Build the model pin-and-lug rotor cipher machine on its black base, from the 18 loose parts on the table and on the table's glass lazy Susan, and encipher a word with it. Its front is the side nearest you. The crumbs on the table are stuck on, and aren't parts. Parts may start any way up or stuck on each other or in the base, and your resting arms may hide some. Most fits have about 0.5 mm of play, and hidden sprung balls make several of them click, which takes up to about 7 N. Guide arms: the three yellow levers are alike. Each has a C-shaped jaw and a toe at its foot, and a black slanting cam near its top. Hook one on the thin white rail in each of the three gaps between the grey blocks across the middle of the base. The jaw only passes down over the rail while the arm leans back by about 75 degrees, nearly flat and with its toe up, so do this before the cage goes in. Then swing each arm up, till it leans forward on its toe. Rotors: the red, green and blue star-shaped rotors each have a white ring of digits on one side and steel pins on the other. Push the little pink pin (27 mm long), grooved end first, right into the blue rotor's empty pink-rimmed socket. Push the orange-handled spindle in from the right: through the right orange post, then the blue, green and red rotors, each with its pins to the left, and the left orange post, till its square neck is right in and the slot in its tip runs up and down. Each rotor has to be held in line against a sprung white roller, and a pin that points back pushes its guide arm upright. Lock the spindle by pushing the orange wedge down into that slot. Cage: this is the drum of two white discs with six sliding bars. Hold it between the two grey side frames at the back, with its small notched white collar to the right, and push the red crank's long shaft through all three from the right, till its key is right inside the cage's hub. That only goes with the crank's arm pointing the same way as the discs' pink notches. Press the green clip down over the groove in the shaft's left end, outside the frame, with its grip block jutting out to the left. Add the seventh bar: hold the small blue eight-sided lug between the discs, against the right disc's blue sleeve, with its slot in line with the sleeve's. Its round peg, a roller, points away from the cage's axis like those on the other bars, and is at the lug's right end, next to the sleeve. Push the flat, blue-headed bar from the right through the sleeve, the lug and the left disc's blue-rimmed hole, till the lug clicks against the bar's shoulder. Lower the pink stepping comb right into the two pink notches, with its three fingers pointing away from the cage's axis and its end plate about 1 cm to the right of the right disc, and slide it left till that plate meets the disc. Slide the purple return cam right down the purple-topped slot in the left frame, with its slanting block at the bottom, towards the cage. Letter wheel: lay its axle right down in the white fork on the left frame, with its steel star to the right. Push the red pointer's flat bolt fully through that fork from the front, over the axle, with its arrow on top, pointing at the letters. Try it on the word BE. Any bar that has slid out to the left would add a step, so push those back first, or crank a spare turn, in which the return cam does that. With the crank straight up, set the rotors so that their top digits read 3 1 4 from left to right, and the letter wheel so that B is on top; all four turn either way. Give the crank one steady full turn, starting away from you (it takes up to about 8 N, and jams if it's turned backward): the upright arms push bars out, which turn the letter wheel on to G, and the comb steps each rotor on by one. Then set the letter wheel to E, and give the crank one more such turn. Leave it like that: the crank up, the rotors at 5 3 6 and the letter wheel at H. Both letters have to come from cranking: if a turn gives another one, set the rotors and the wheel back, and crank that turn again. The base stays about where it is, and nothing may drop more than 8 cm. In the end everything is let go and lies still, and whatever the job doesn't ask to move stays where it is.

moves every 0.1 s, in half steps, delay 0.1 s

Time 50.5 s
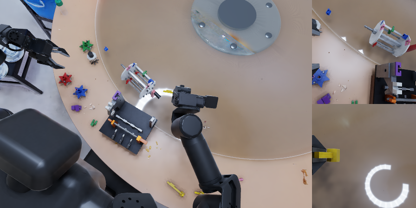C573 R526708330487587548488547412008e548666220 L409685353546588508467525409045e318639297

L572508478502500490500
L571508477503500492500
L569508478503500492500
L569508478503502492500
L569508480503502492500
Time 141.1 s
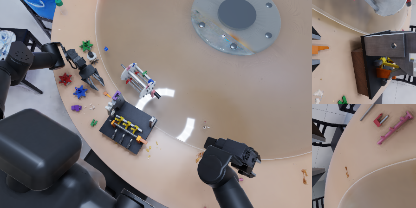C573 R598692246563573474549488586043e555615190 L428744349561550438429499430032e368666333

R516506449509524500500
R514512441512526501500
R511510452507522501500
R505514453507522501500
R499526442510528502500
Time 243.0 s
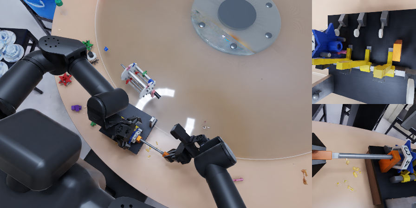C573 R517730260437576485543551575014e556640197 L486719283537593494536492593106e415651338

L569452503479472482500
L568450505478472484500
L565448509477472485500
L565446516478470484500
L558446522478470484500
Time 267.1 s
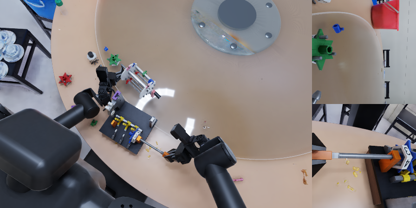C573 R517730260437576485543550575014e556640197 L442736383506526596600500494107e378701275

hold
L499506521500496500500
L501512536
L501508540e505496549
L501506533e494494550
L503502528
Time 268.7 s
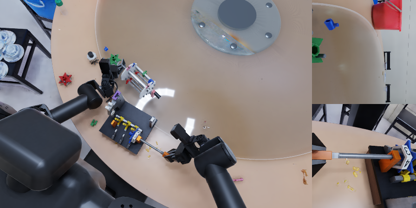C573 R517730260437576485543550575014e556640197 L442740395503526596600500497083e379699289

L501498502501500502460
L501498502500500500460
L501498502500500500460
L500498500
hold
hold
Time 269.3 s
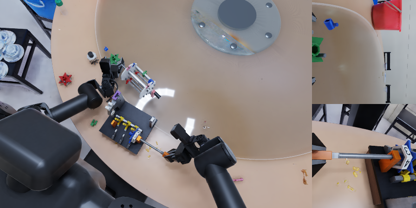C573 R517730260437576485543550575014e556640197 L442740395503526597600501497083e378699290

hold
hold
L500492500
L500484500
L500462500
L498444501
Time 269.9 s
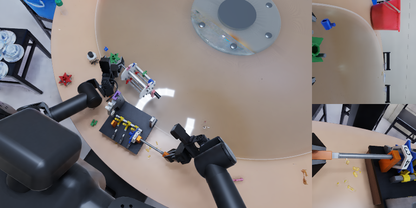C573 R517730260437576485543550575014e556640197 L442735395503527596600501497083e377699291

L498458501
L500482500
L497504499
hold
hold
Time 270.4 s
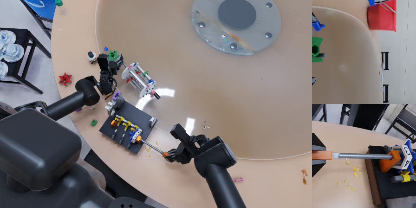C573 R517730260437576485543550575014e556640197 L442731395503526596600501497083e374698291

L498488501
L498474501
L508454498504502498490
L517446498505504497490
L528444497513514491490
L536446495522524486490
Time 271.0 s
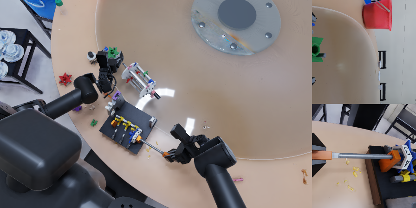C573 R517730260437576485543550575014e556640197 L446720395508521597600498492083e372697292

L541450488525528487490
L543452482526526489490
L544450480526526489490
L544452477526528489490
L541448474527528491490
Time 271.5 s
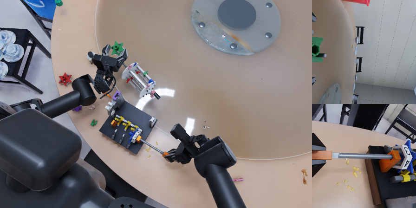C573 R517730260437576485543550575014e556640197 L457705390535493593593491464083e369696293

L539448471527526491490
L538448465527526491490
L539450462527526491490
L535450459528526492490
L534452457528526492490
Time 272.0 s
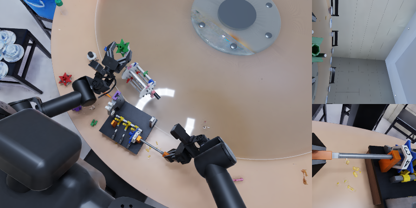C573 R517730260437576485543550575014e556640197 L466692382552470579582494444083e369696295

L532452452529526494490e512502505
L531454450529526494490
L525456449528526492490
L526458446529526494490
L525460440529524496490
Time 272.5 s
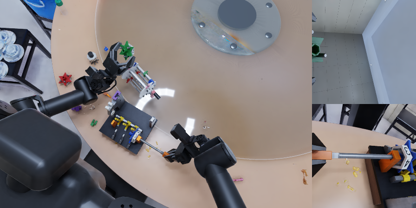C573 R517730260437576485543550575014e556640197 L473680369566448554566507426083e372695298

L522460439529524496490
L520464438529526496490
L519466436530524498490
L512482462518514500490
L509484461519514497490
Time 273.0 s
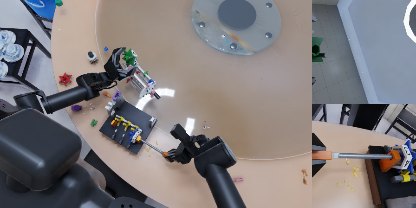C573 R517730260437576485543550575014e556640197 L478671353572436525551526418083e375694303

L511480443528520497490
L513476430532524497490
L510476432531524500490
L509480430531522500490
L506482429533522499490e521494514
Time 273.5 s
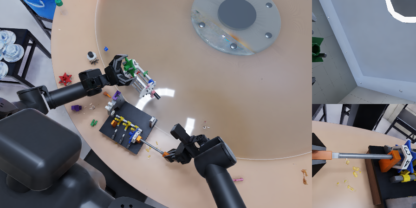C573 R517730260437576485543550575014e556640197 L479666337573432495536546419083e379692307

L504488430533522499490
L502488434532520497490
L500492435533520499490
L499496433533520499490
L500498462520512499490
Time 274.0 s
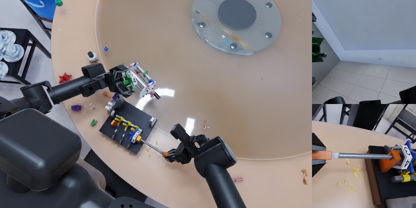C573 R517730260437576485543550575014e556640197 L479664319568438461522568430083e383690311

L500500466517510498490
L498502458522512500490
L499500462521512498490
L498498479512506498490
L502502481509504500490e497492513
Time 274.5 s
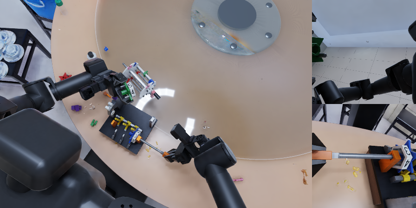C573 R517730260437576485543550575014e556640197 L479664311563444447518578440083e385689314

L498504479512506501490e496490513
L496502479512506501490
L498502483509506500490
L499502485509504500490
L500502487509504500490
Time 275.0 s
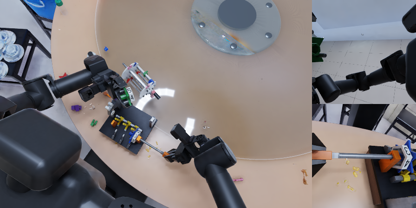C573 R517730260437576485543550575014e556640197 L479664307561449439515583446083e385687316

L500502487507504501490
L500502487507504501490
L499502489
L500500496e495492512
Le495492512
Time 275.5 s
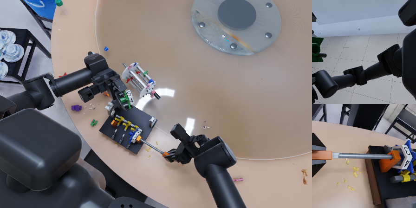C573 R517730260437576485543550575014e556640197 L478665304560452436514585449083e385686317

hold
hold
hold
L496506475515508499490
L492512450529514499490
L489512445535516498490
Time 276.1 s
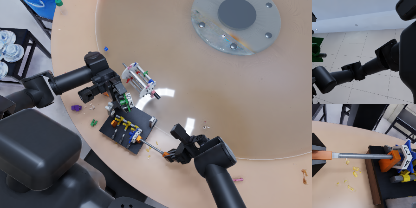C573 R517730260437576485543550575014e556640197 L478666299557459428511590458083e385685319

L489514447537516497490
L489518452537516497490
L489518452537516497490e501474529
L489522456538514499490e497470533
L485524458538514499490
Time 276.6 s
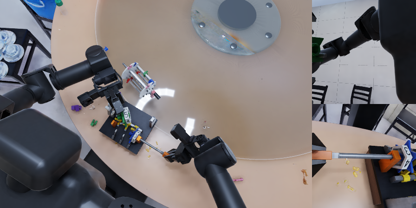C573 R517730260437576485543550575014e556640197 L475672287545485412509599488083e387681323

L486528460538514499490
L486528464538516499490
L486530469538514499490e501464533
L487532471537514497490e498460535
L484530474538514496490
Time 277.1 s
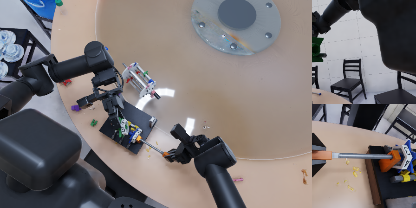C573 R517730260437576485543550575014e556640197 L472680278534515407511597520083e388675329

L485530476538514496490
L486532482539512498490
L488532486538512496490e502456530
L487532489538512496490e503452532
L485534492538512496490
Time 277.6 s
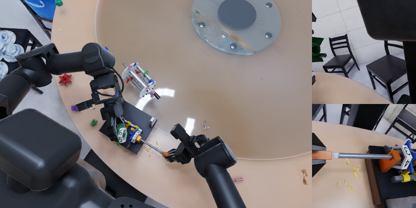C573 R517730260437576485543550575014e556640197 L468689273525548416518583553083e389666336

L488534495538512496490
L490532498538510496490e512456523
L491528500537510494490e513452525
L490530507540512495490
L493528508537512494490
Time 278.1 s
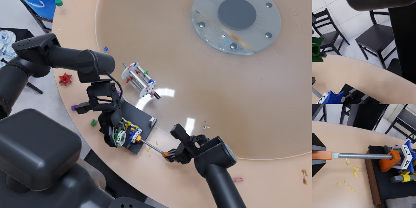C573 R517730260437576485543550575014e556640197 L467697273521571433526562574083e392657340

L493526508537512494490
L495526512537510494490e521458514
L496522513537510492490e521454514
L495522521538510491490
L497520520538510491490
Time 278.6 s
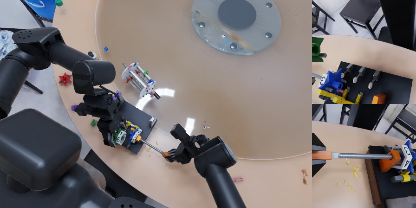C573 R517730260437576485543550575014e556640197 L466703277522588458536532587083e398649343

L498516519537512492490
L498514522537512492490
L499514523538510491490
L499514523537510492490
L500520522532510492490
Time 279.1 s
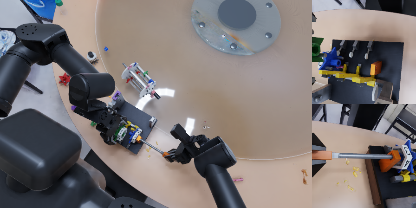C573 R517730260437576485543550575014e556640197 L466707284528596490546496589083e405643343

L500526522530510493490e525484496
L497534513518506495490e513502495
L497536504506502499490
L496534500
L497524499
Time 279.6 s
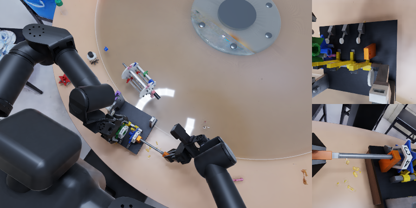C573 R517730260437576485543550575014e556640197 L466714286530595500549485586083e408643342

L497518499
L498518501
L498518501
L498516501
L498514501
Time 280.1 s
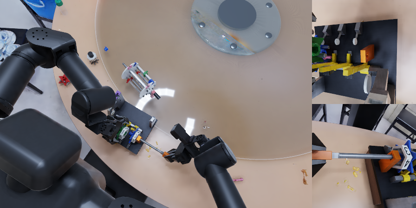C573 R517730260437576485543550575014e556640197 L466718286530595500549485586083e408646342

L498514501
L498514501
L496508502
L496504502
hold
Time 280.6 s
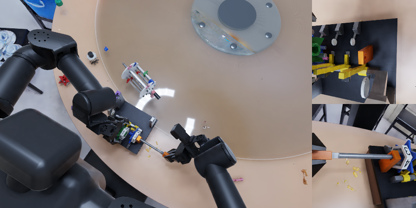C573 R517730260437576485543550575014e556640197 L466720286530595500548485586083e407648341

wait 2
L500506504
L503510505
L504510507
L501510506
L500506504
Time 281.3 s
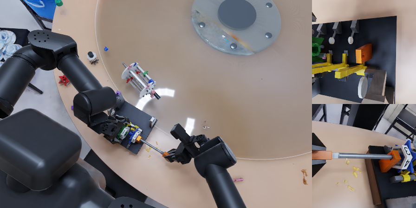C573 R517730260437576485543550575014e556640197 L466722287530595500549485586083e407649341

hold
hold
hold
L504508503
L505514506
L504518507
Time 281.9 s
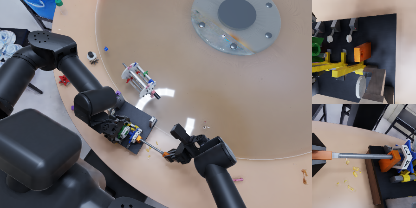C573 R517730260437576485543550575014e556640197 L467723288530595500549485586083e406650341

L504518507
L503518505
L502520504
L500520504
L500518504e496498502
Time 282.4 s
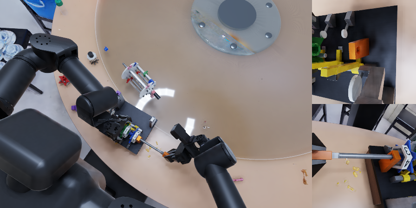C573 R517730260437576485543550575014e556640197 L468728289530595500548485586083e406652340

L501512502e499494503
L501510502
L502510499
L501510497
L503510496
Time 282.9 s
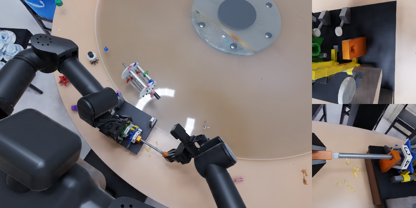C573 R517730260437576485543550575014e556640197 L468731290530595500548485586083e405652340

L503512496
L501510497497502499490
L501504497
hold
hold
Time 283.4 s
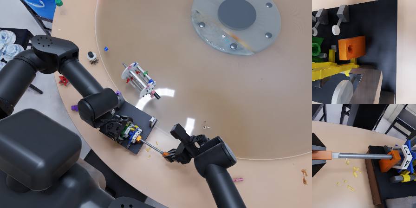C573 R517730260437576485543550575014e556640197 L469733290530595499549485586083e405653340

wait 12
L499498498
hold
hold
hold
hold
hold
hold
hold
hold
hold
hold
hold
R495500503
R490500507
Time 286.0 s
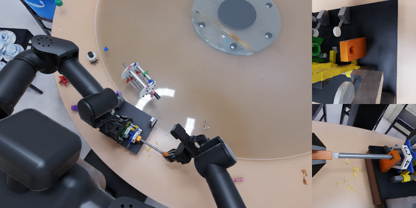C573 R517730260437576485543551575014e556641198 L469732289530595499549486586083e405653340

R490500507
R492500506
R491498505
R491498505
R491500505
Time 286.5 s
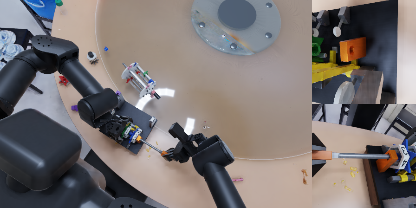C573 R515730261437576485543551575014e556641199 L469732289530595499549486586083e405653340

R490500507
R490500507
R494500505
R496500502
hold
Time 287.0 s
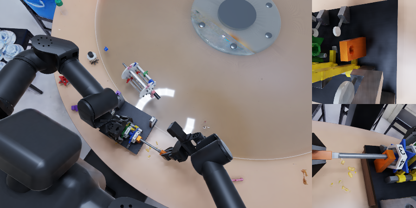C573 R514730262437576485543551575014e556642200 L469732289530595499549486586083e405653340

hold
R495498503
R491498505
R490500507
R492500506
R496500502
hold
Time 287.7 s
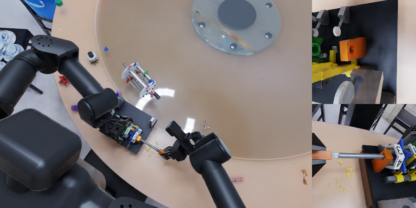C573 R512730262437576485543551575014e557642200 L469732289530595499549486586083e405653340

hold
R495500503
R491500505
R488500508
R488498508
R488498508
R489500506
